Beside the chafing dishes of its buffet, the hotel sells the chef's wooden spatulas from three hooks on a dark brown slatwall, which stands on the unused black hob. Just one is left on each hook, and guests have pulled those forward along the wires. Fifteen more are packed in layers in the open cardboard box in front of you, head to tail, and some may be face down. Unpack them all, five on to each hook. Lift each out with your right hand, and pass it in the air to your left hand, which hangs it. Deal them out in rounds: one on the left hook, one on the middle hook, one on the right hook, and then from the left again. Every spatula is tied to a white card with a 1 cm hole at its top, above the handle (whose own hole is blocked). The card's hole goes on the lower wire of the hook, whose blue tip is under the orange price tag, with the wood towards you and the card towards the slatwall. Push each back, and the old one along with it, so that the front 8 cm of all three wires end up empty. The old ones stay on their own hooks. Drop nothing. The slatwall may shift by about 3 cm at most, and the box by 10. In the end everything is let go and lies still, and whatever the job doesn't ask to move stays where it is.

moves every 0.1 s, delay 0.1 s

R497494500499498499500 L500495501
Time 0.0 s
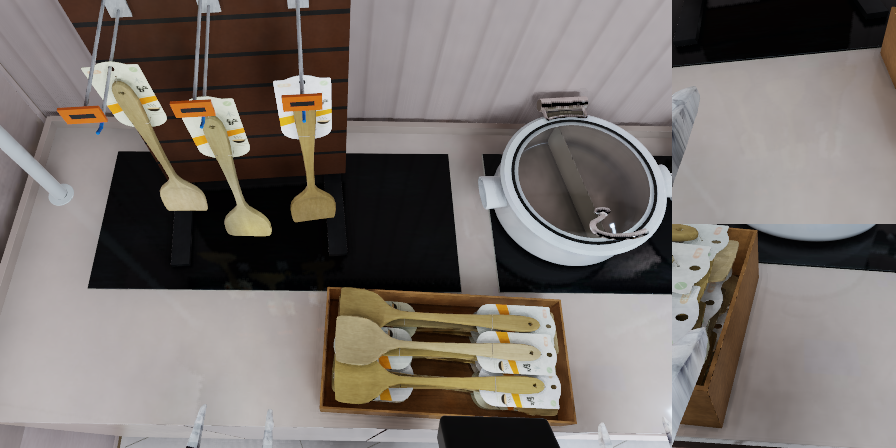C565 R624722265500517599600496501101 L461718269505513599600507494101

R495489500498496498500 L499491502501499500500
R490476502495491496500 L498480505503498499500
R484467503492487494500 L498471508504497498500
R479459506489482493500 L496460511505496498460
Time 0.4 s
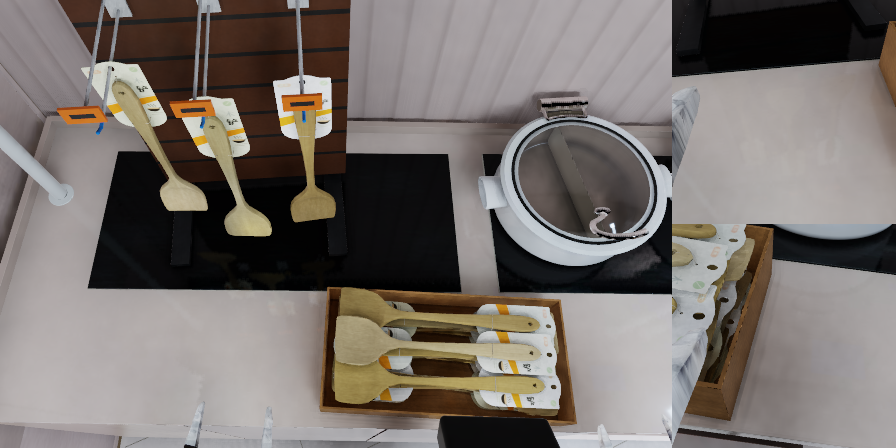C565 R620717265491524597599493511101 L461713270504510599600506495101

R477457508487480492500 L495455514506496498460
R472458512485476492500 L495449517507496499463
R471461516485476492500 L495448519507496499482
R467466519485474493500 L494447520508496500493
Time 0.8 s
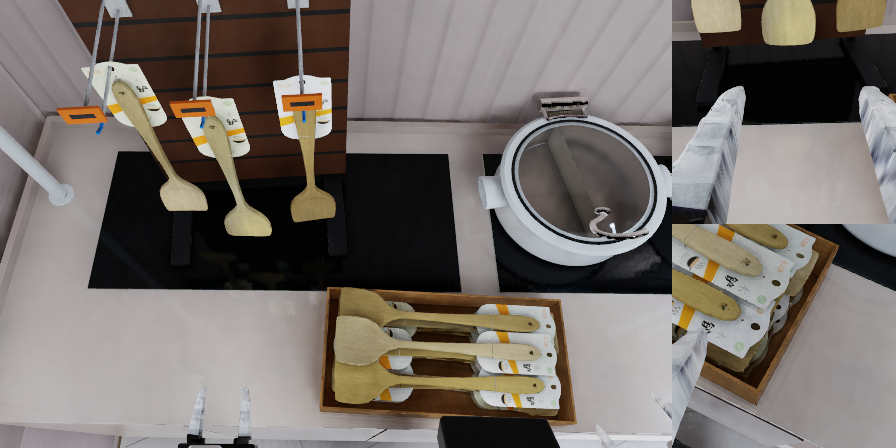C565 R610703269467545583590488542101 L459694275499499600600503501054

R466469520485475494500 L494447520509496501500
R464473523486475494500 L495447520510497500500
R462475524487474494500 L494447519510497500500
R460479525490475496500 L496448519510499501500
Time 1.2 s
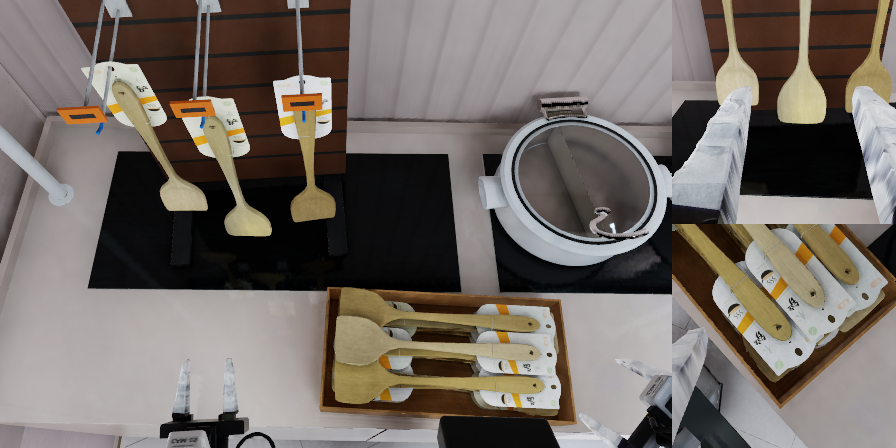C565 R596692276446565554567493574101 L457672281495484599600502506050

R459481526492476497500 L498449518511500501500
R458483524495476498500 L498452516511500501500
R456484524497477499500 L499453515511501501500
R457485522501478501500 L501456513511502501500
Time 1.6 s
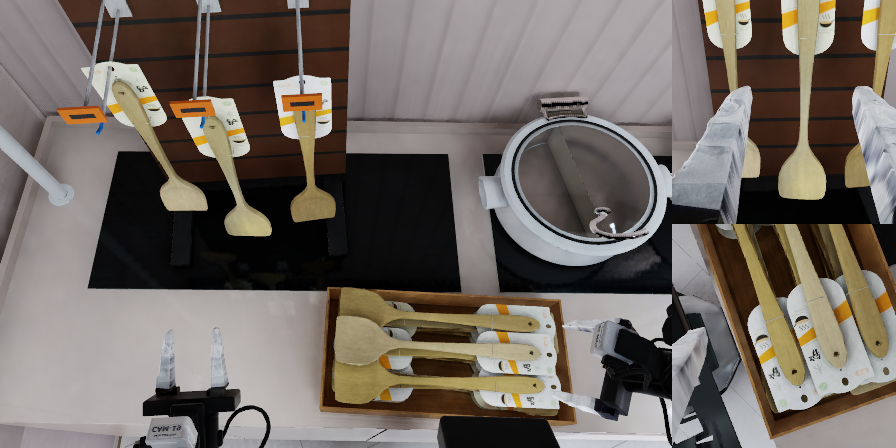C565 R578685287434572522533501594101 L457649287496465594600501505050

R458486520503479503500 L501459512510502500500
R464488516505483504500 L503467510508504500500
R469488514506486504500 L504471508507505500500
R479491509505490503500 L501481506505502500500
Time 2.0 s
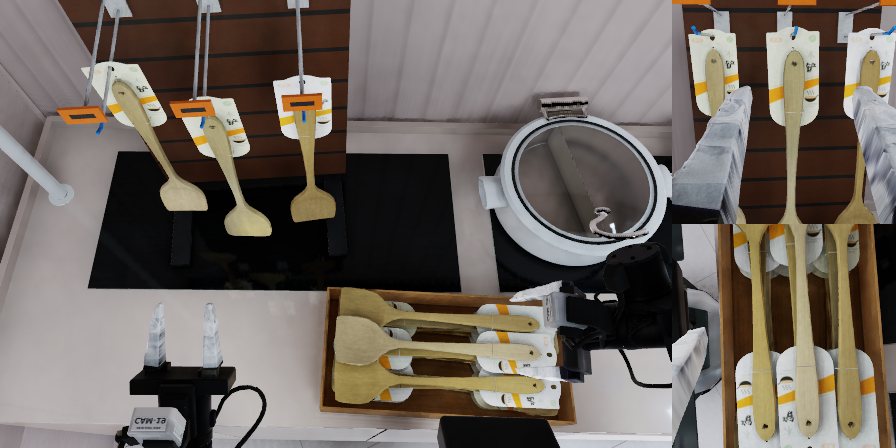C565 R564682293428569508510499599101 L459635290500454589600499500050

R486492506505494503500 L500487504504501501500
R494495502503497502500 L501495502
R498497500 L499498501
R500498500
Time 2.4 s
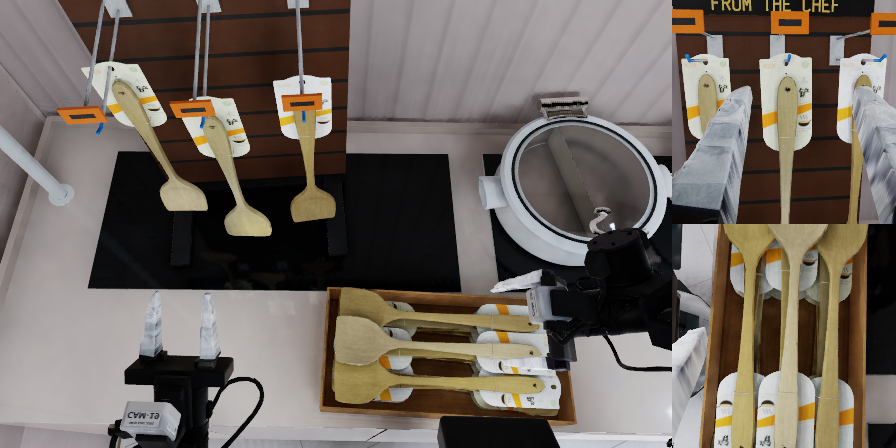C565 R560680295426567505503495600101 L459631291502450587600499497050

hold
R500498500
hold
hold
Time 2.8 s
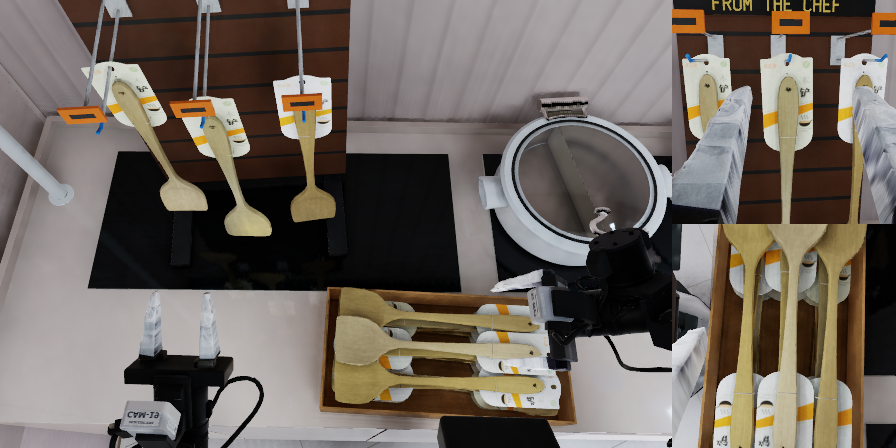C565 R560680295426567506502494600101 L459631291502450587600499498050

hold
hold
R495510503499501496485
R490520505498502492485
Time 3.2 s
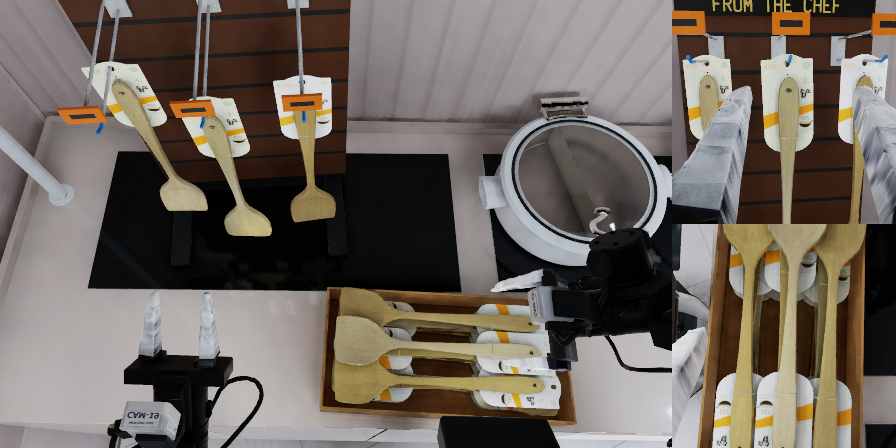C565 R559680295427568506502493600094 L459631291502450587600500498050

R479541508497502484477
R471555509497503478483
R466564505498502476476
R466565501500502475484
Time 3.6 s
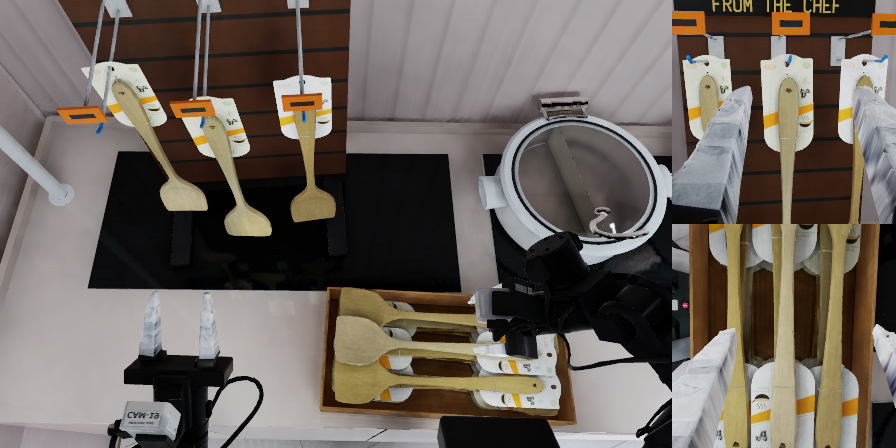C565 R552697298445583507506495600068 L459631291502450587600500498050

R472556497502501479477
R477548495503500483484
R487535496503500488492
R492526496501500492500
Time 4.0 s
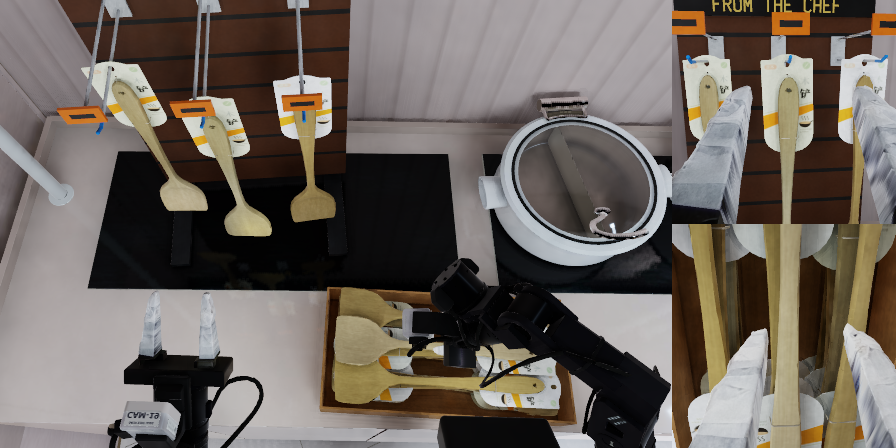C565 R541719297473596511505490599041 L459631291502450587600500498050

R497515498500501495500
R499510500
R499505500
R500503500
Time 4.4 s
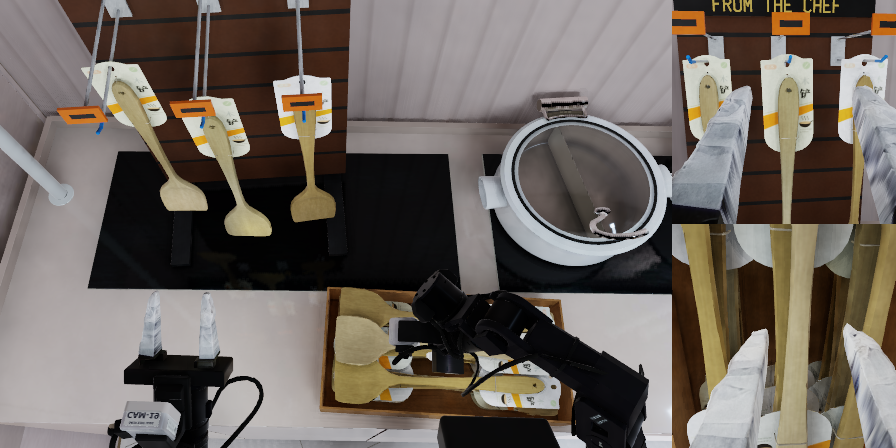C565 R541723297477597511505490599041 L459631291502450587600500498050

hold
hold
hold
hold
hold
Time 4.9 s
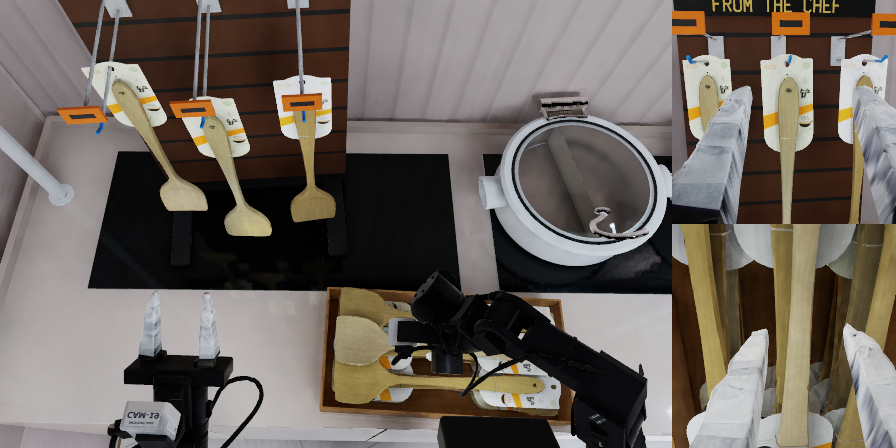C565 R541724297477597511506490599041 L459631291502450587600500498050

hold
hold
R500508501
R500515502
R502522501
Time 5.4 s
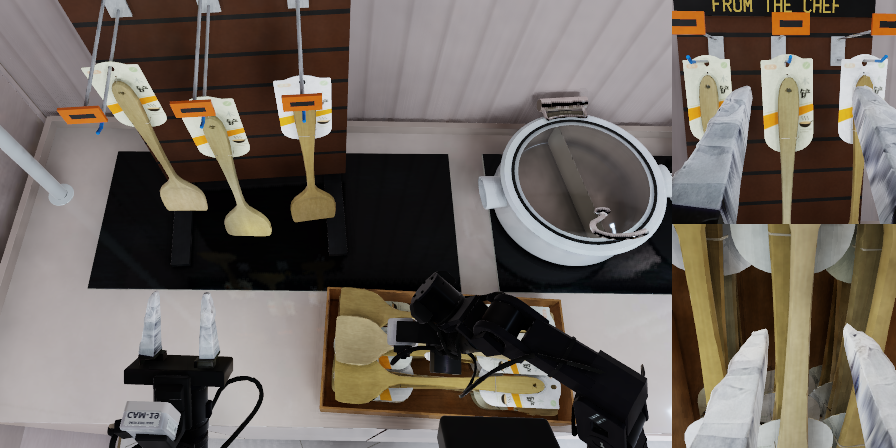C565 R540725297477597512506489599041 L459631291502450587600500498050

R502525502
R503521502
R503515502
R502508501500500499490
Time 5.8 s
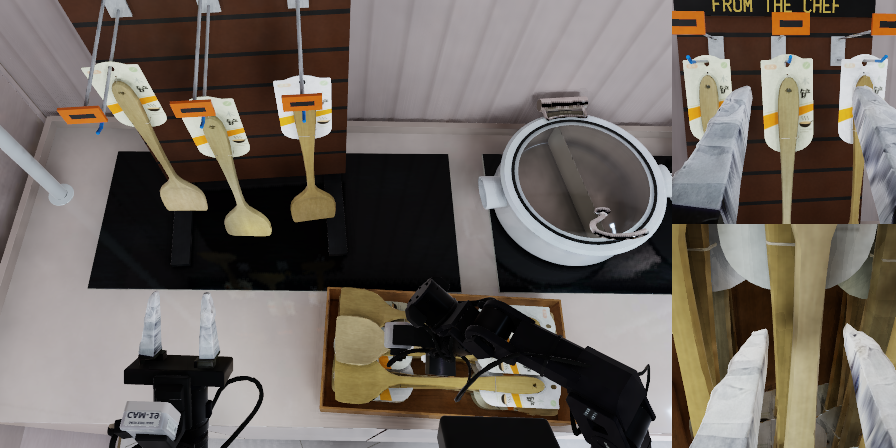C565 R540734298478597511506490599041 L459631291502450587600500498050

R501503501500500500490
R501501501500500500464
R501500501500500500468
R501500501500500500484
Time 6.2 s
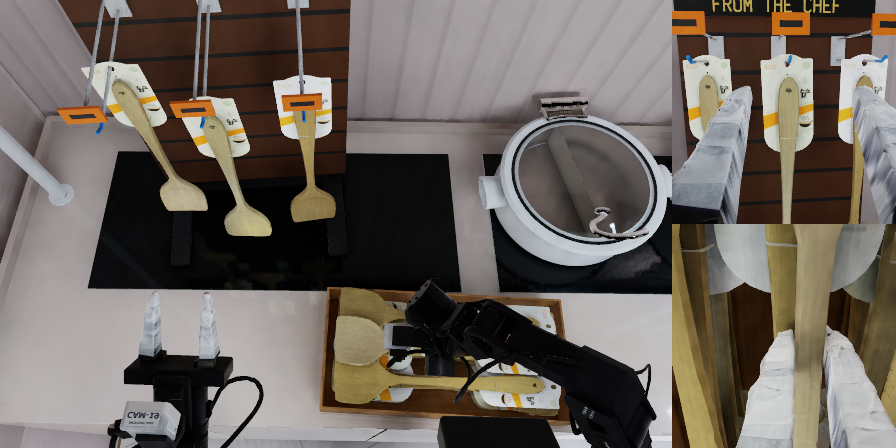C565 R540735298478597511506490599016 L459631291502450587600500498050

R501500501500500500485
R501500501500500500485
R501500501500500500485
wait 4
R500494500
R500488500
R499475500501500502490
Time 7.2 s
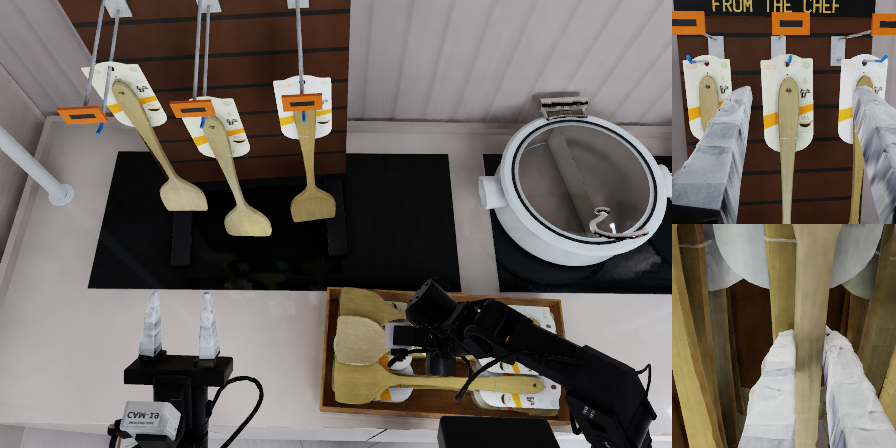C565 R541734298479597511506490599016 L459631291502450587600500498050

R498466500501500504490
R497461500501499506490
R496459500501499508490
R497468500501500507490
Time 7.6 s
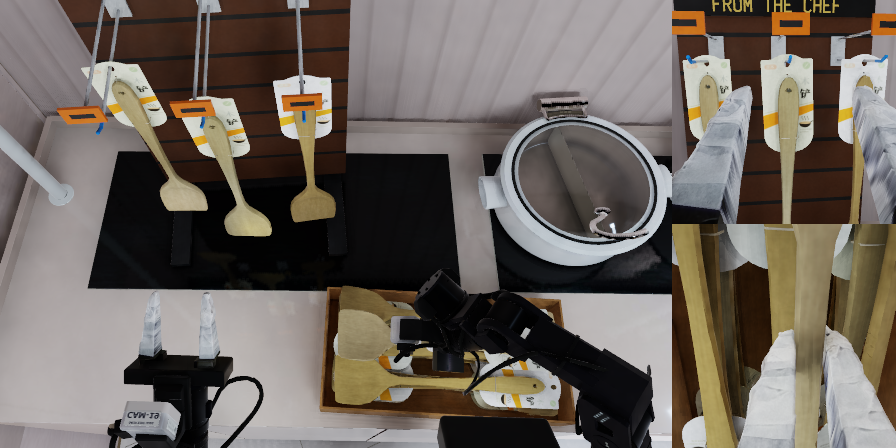C565 R541723298474596511506490599016 L459631291502450587600500498050

R498478500501500506490
R499489500501500503490
R500495500
R500498500
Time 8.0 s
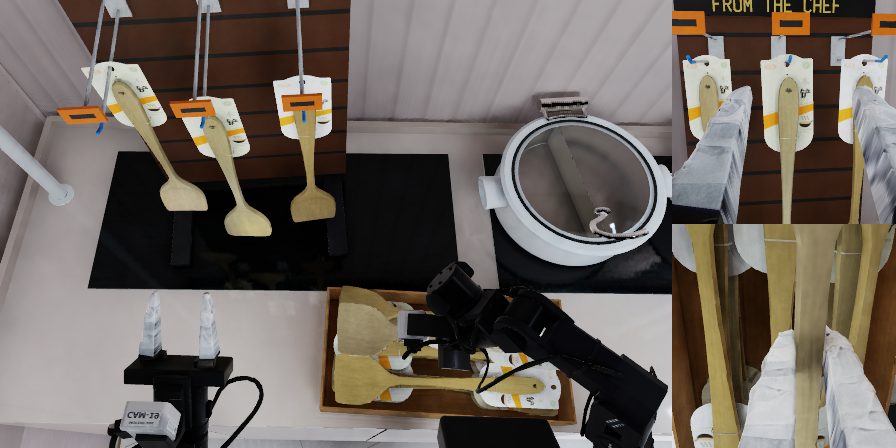C565 R540716298468594512507490599016 L459631291502450587600500498050

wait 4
R498492503502502503490 L498502503499499498500
R496485507503505506490 L495504506499498496500
R494468515507511512490 L491510512499498492500
R492455521510517517490 L487515517498497489500
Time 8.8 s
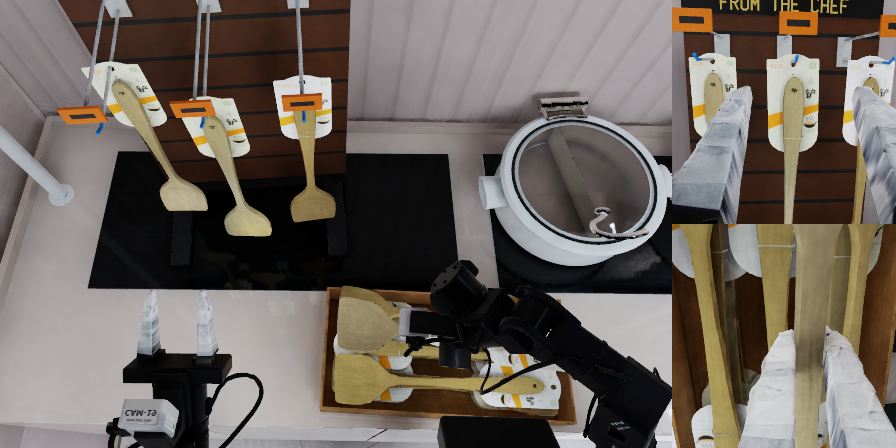C565 R540712299464592516512487598016 L457631292498450586600496500050

R491440527512522524490 L486523521497496485500
R490433529513524528490 L487526522497496483500
R490431531511527532490 L493529518498500480500
R490433531508528535490 L495530514499500477500
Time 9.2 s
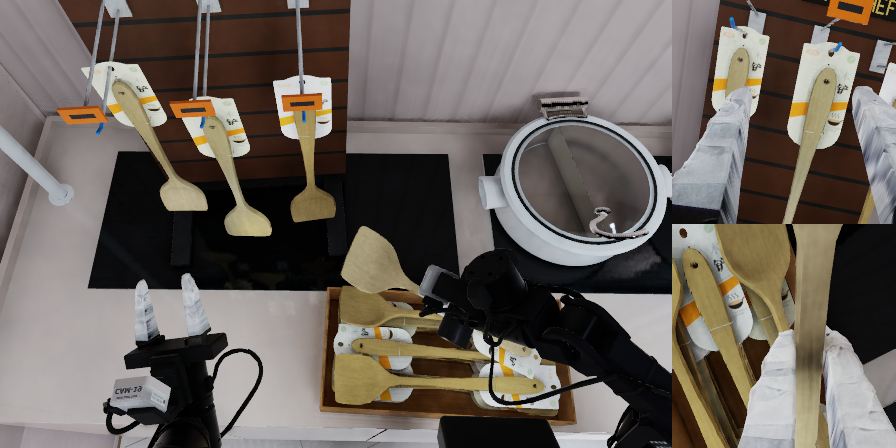C565 R536685312445568549555485582016 L450639298478454586595470508050

R486443531506528536490 L500528507500502475500
R482453530503528537490 L505527503502505474500
R477469528501526538490 L508523498505508471500
R473481529500525538490 L509522497506509469500
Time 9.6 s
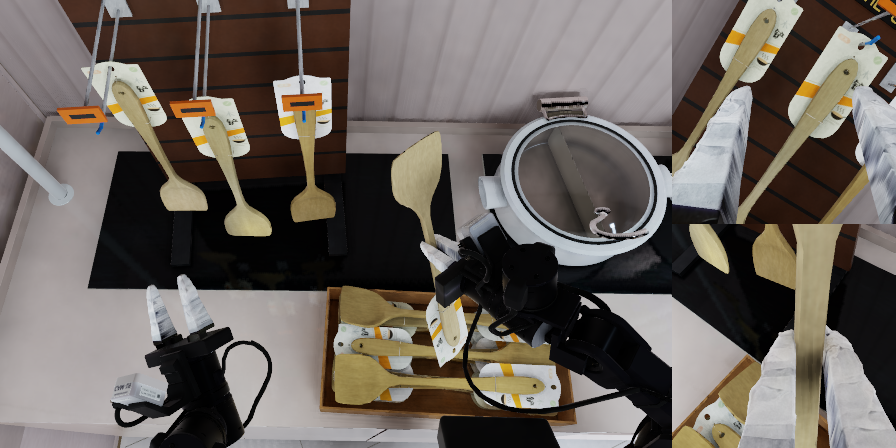C565 R531662326445531578584521551016 L449649299463462585576435504050

R469499525499524538490 L512519500506510469500
R468508521499523538490 L516517503506511468500
R473513512500522538490 L522517511505510468500
R478513506501523539490 L528517517504509469500
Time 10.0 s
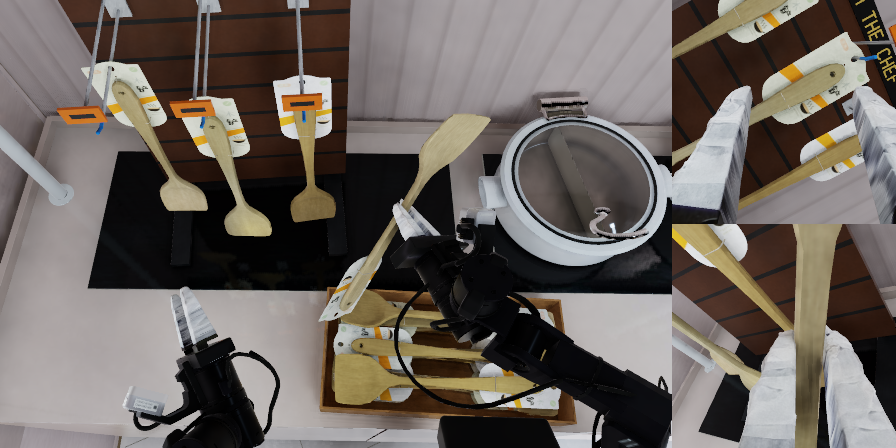C565 R523661335464507593575562524016 L451654298457472586541409491050

R487511497501522539490 L538521526501507474500
R496506490502521539490 L544522531499505478500
R506498486503518535490 L547526533497504484500
R509496484503515531490 L546527531496502488500
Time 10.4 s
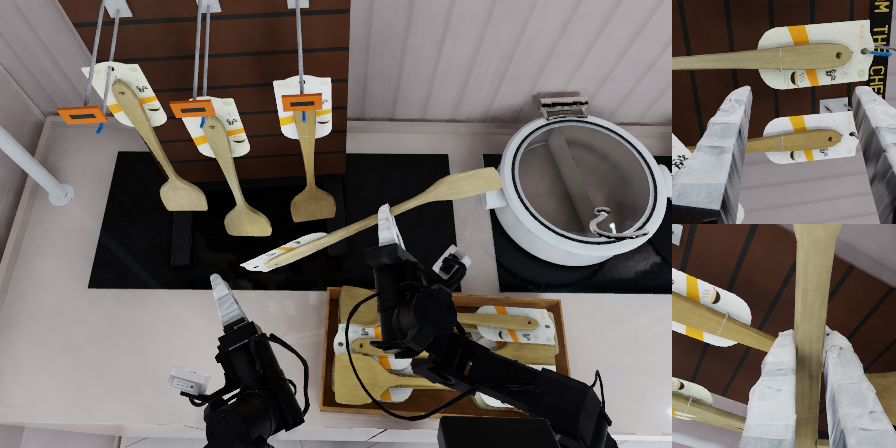C565 R521665333500494600532595506016 L465662307455487588500401486050

R508496488501511523490 L536523523496500493500
R504498491500506515490 L527518516496500498500
R502498495501502507490 L515511509
R501498498501500503490 L507505504
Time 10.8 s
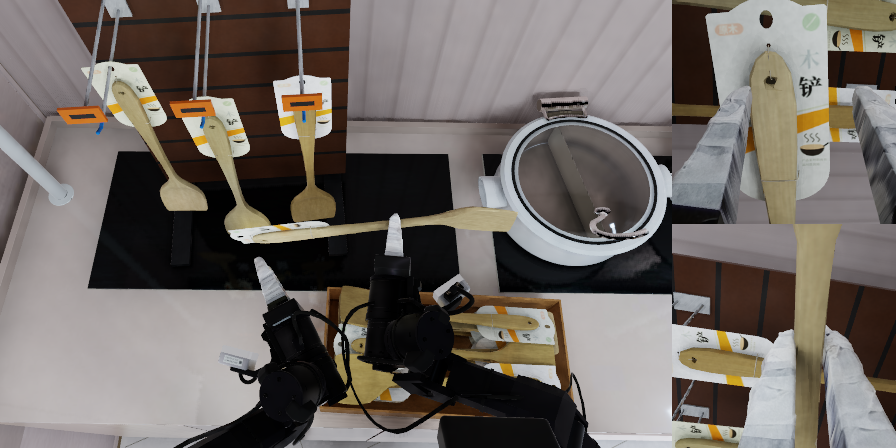C565 R524664330513494599511599504016 L475669314453494588493401489050

L502501501
hold
R498501499
R498501499
R498501499
R498501500
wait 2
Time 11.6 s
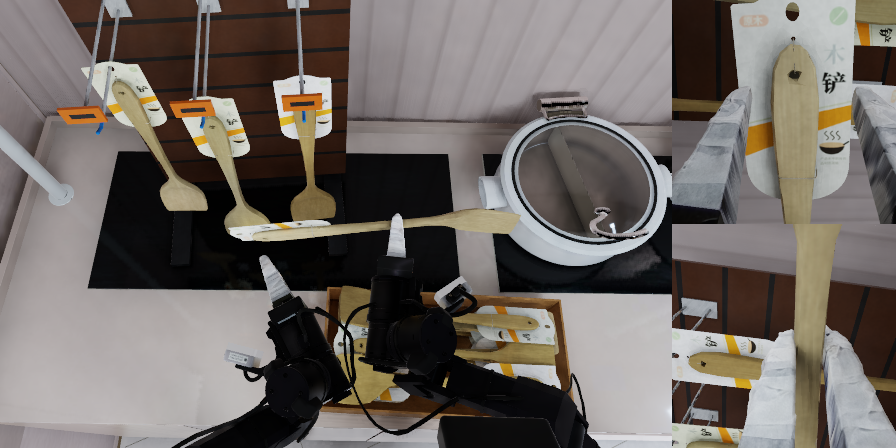C565 R524664330513494599509599505016 L476669314454494588493401490050

hold
hold
hold
L496502508502501499500
L492504516503501498500
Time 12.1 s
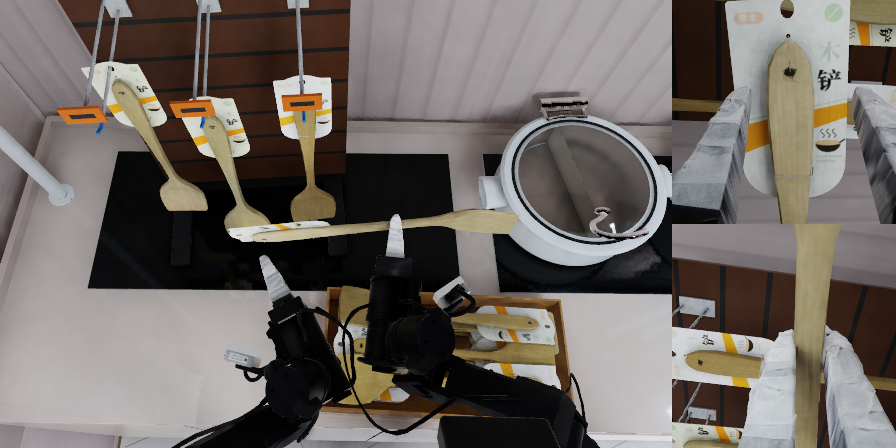C565 R524664330513494599510599505016 L476669315454494589492401489050

L490503519
L492499518
L495498515500499501492
L497499513500499501492
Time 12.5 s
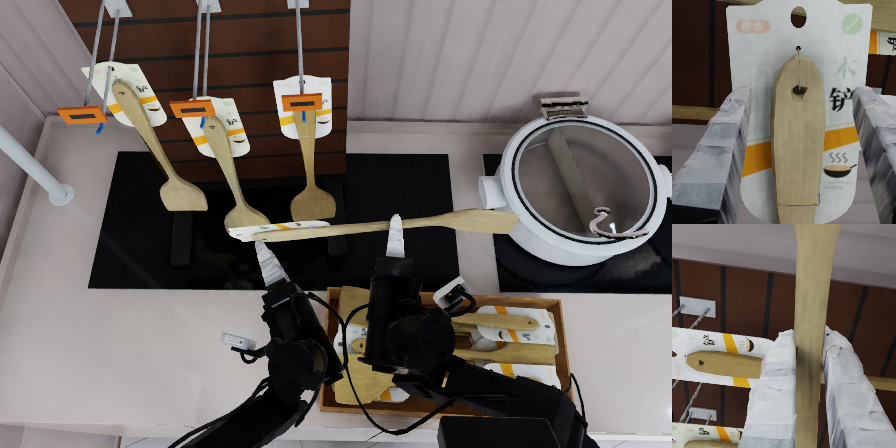C565 R524664330513494599510599505016 L474670321455493589490401487049

L498500509500499501495
L499501507
L499501504500500500460
L499501502499500500460
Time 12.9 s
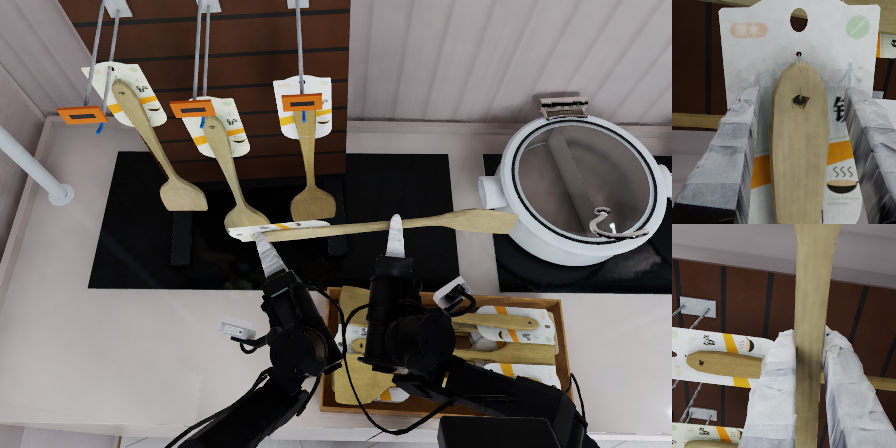C565 R524664330513494599510599505016 L473669324454493589490401487035

L499501501499500501473
L499500501500500501476
L499500501500500500476
L499500500500500500476
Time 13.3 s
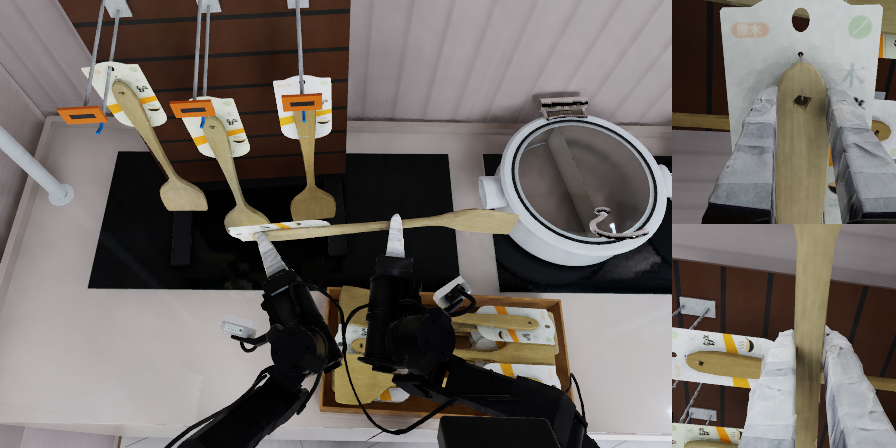C565 R524664330513494599510599505016 L473669324454493589490401487025

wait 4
R500500499500500500535
R500500499500500500535
R500501500500500500527
R501501500500501500507
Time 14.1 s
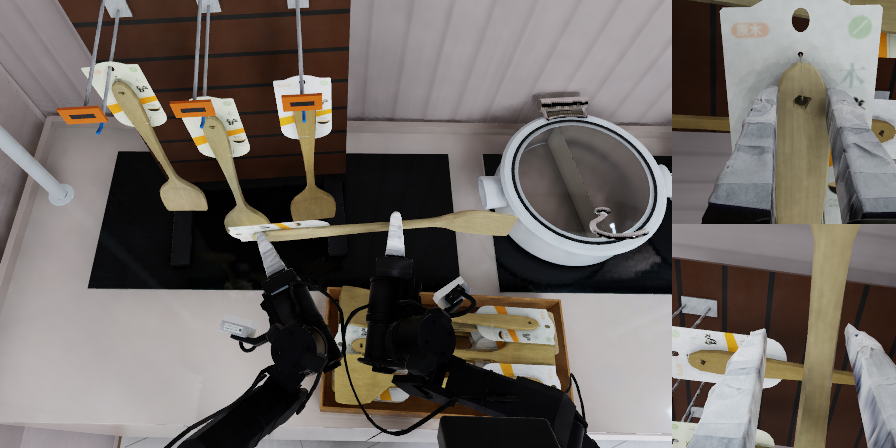C565 R524664330513494599509599505046 L473670324454493589491401488024

hold
hold
hold
R501500496
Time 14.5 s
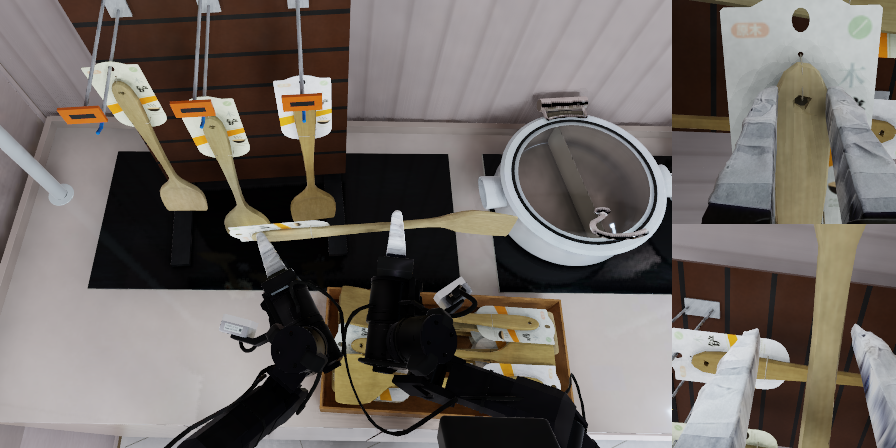C565 R524663330513493599508599506049 L473670324454493589491401488024

R503500492
R504501486500498496500 L497496499501499499490
R507499482501497494500 L493493499502498499490
R505500489503490481500 L474477493505493497490
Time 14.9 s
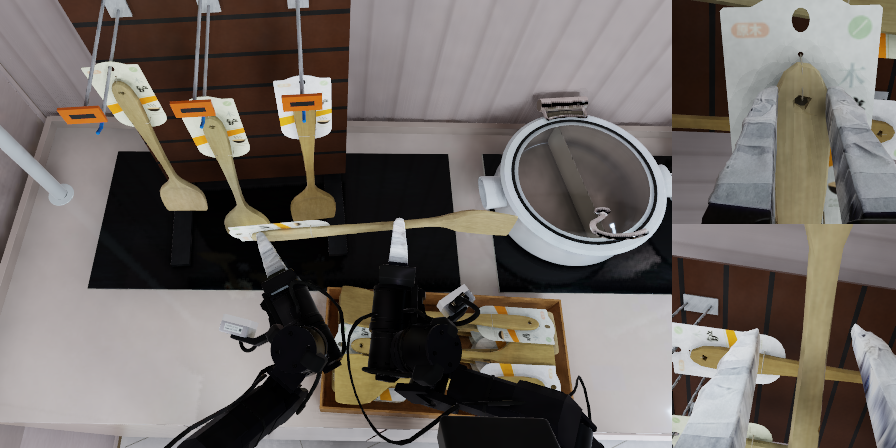C565 R525663326512493599512599506049 L473670324454493588491401487024

R499504497504483467500 L456462487509489495490
R502513500502478459500 L444448478512487497490
R504521501500476456500 L441444472512487500490
R509528499499476455540 L449447471508491509490
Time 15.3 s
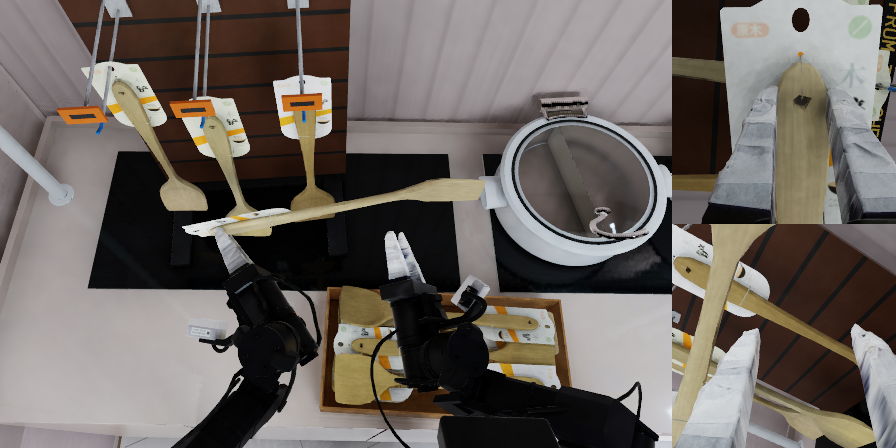C565 R524666324474492596557579522049 L455655320441485580492403476024

R512529495498475455540 L457449472505494517490
R517516493499477458537 L474460481498498528490
R523499493501480463517 L487469489493500537490
R525485492504481469507 L498483499490501542490
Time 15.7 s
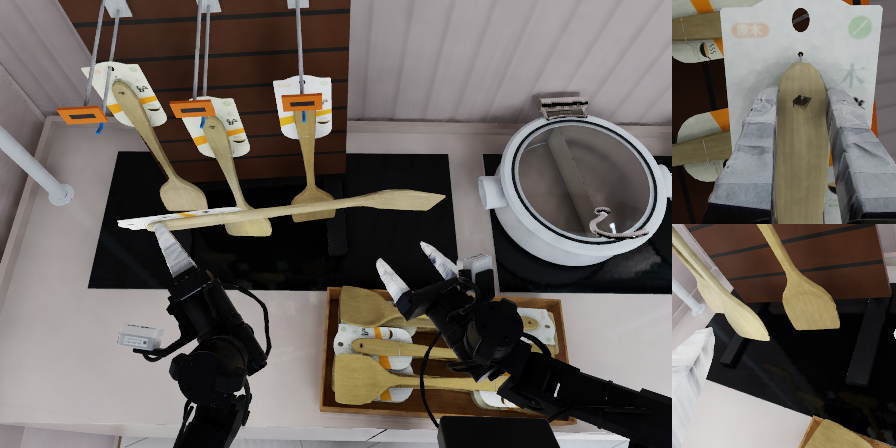C565 R528675320445520581581534547100 L446638315453465581530407477024

R527478492506481473500 L502493504488501543490
R530482489506480474500 L502501508488500542490
R532487487505479474500 L500504509489498542490
R535500480503475474500 L489503511491495539490
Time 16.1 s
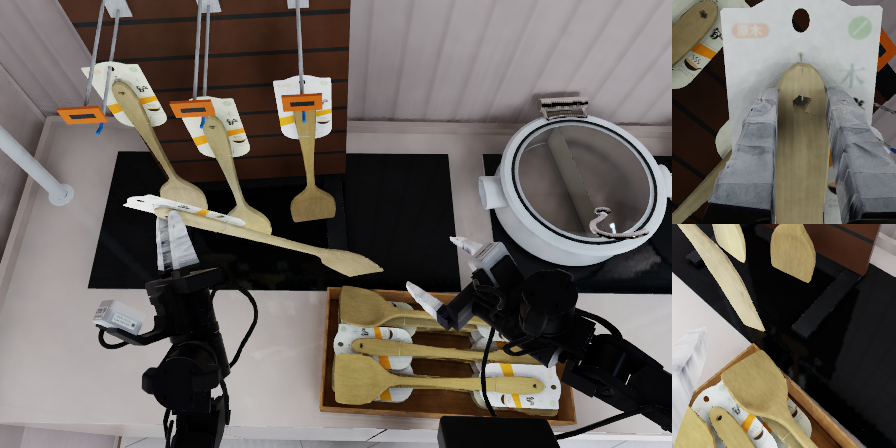C565 R538670314433540563568498574100 L450636318483456588580441486024

R538510475501471474500 L480503514492492537490
R540520467496468478500 L464500517492488532490
R540522462492466484500 L453496518493487527490
R534517467491473491500 L450495523495487521490
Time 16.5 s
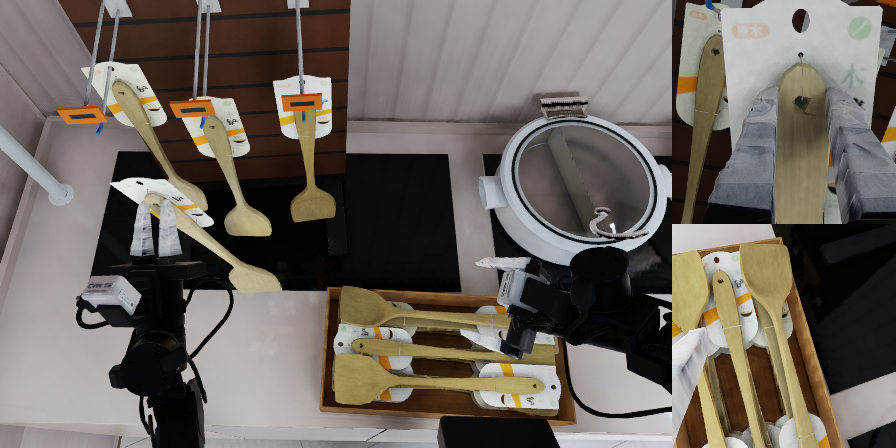C565 R551676301427561531527485595100 L443636322495458591598480496024

R526511474490481496500 L452497528496488515490
R514505487495490499500 L469502530497493507490
R506502498 L483506528498497501490
L494506518
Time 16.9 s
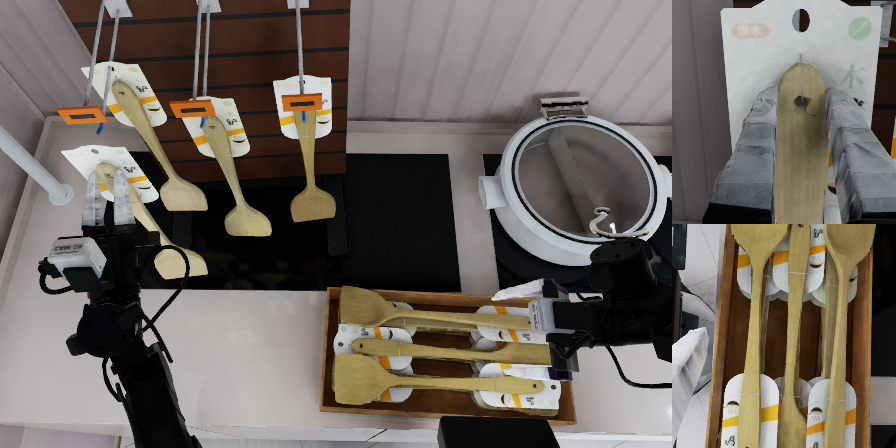C565 R559680292426567506502493600100 L430633332492459591600499508024

L498504508
hold
hold
hold
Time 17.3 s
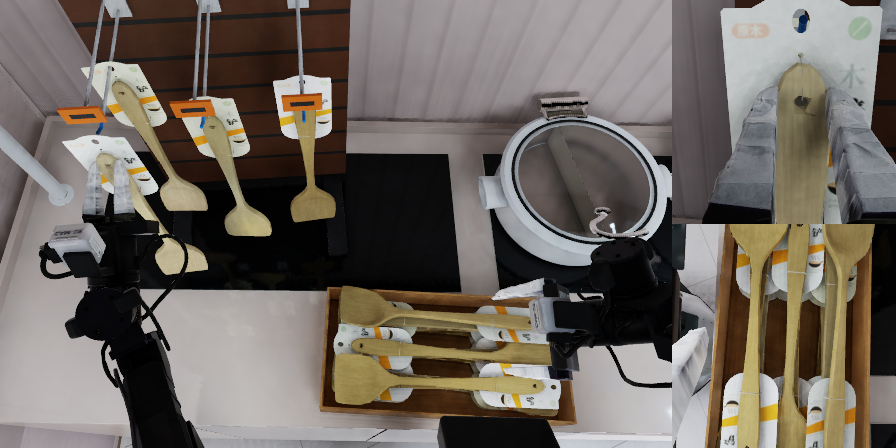C565 R560680292426567506502493600100 L429635335492461592600498508024

R495510508499501497485 L501499502
R490519515499502493485 L501500503
R480540527499503487477 L501500505
R472555533499504483484 L500501506
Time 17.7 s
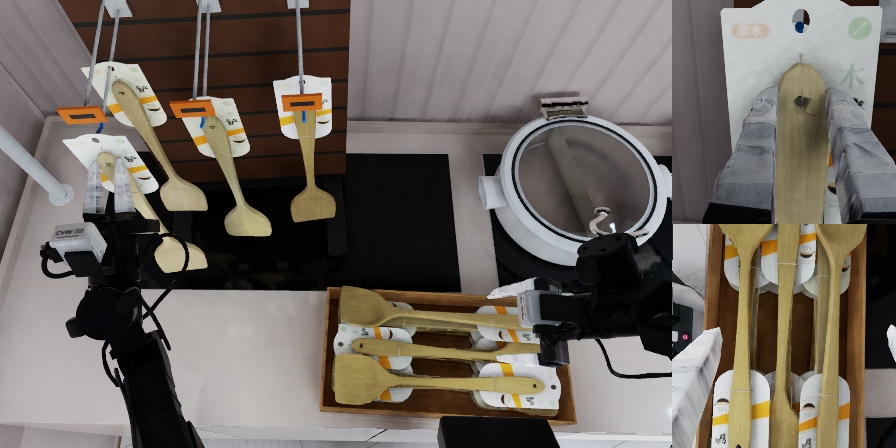C565 R558685296431572508504493600083 L429634335492460591600499508024

R468566532499503481477 L500501506
R468570529499503480484 L499502507
R474562521500502483477 L500502507
R479554514501501486483 L499503507
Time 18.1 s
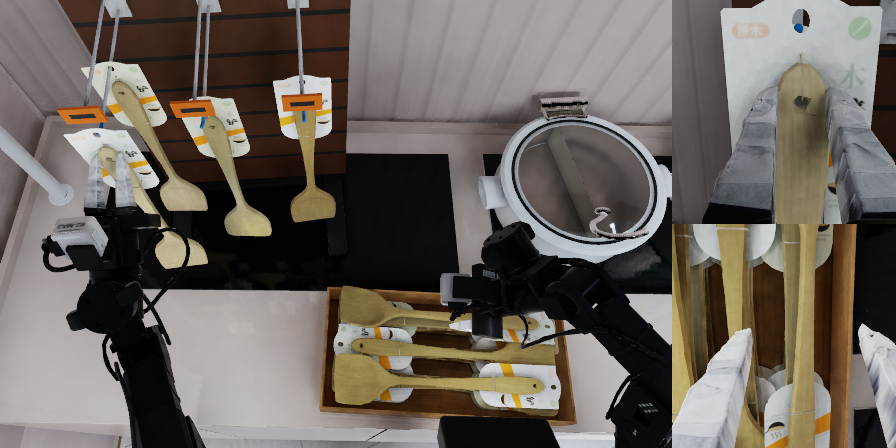C565 R547711309453588511509492599053 L429634337492460591600499508024

R487539507501501490491 L499504507
R492527502501500493500 L499503506
R496516500501500496500 L500502504
R498509499 L500501502
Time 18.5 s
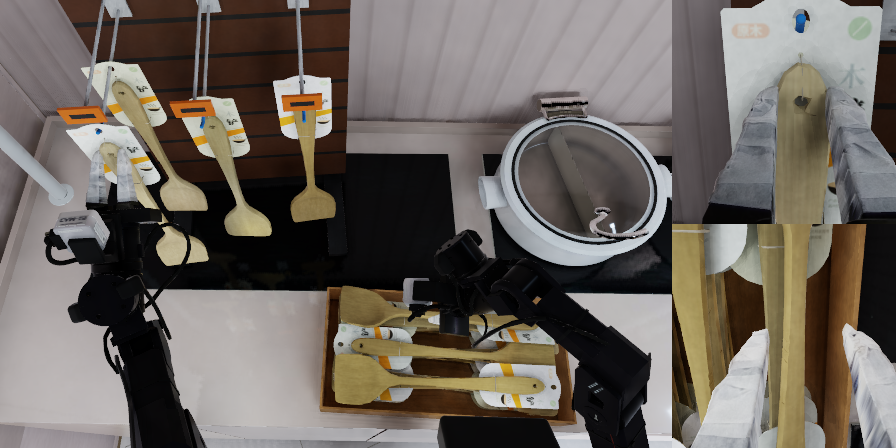C565 R543725313466593513509490599040 L429635339492460591600498508024

R499504499
hold
hold
hold
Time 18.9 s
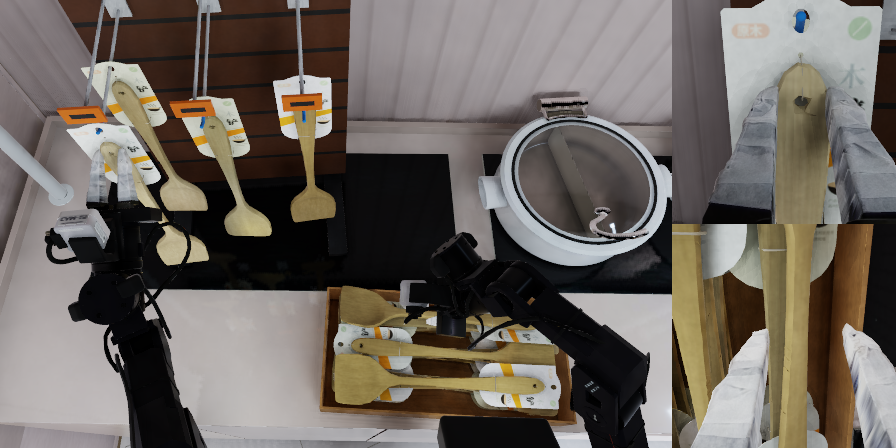C565 R543727313466593513509490599040 L429635339492460591600498508024

R500507499 L500503503500500500507
R500515499 L499506505
R501522498 L499508508499500500518
R501525499 L498507511499500500518
R501521500 L497506521499500500511
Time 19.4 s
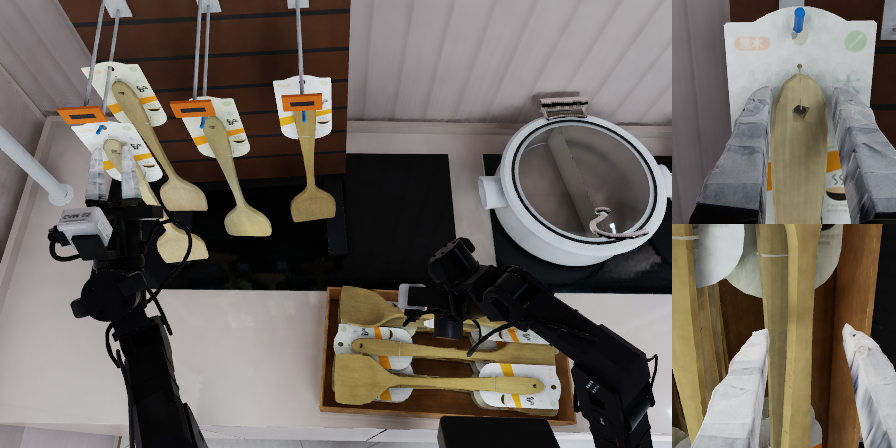C565 R542734313466593513509489599040 L429636341492459591600499508040

R502516500 L495505531500500500500
R502509501499500500491 L495505541504501500500
R502505500499500500491 L494507547507501500500
R501502501500500500464 L493510548508502500500
